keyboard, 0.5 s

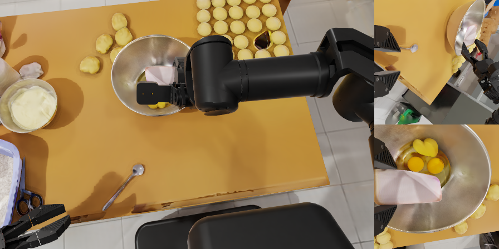R -29 751 390, -19 81 55, 3 -56 83, 62. L -296 720 9, 78 42 47, 62 -42 -66, 33. Camera 862, 0 95 31, 100 0 0

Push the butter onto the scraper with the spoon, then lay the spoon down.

R> d49 r27 s64 k20 e1 j1 x12 L> z2
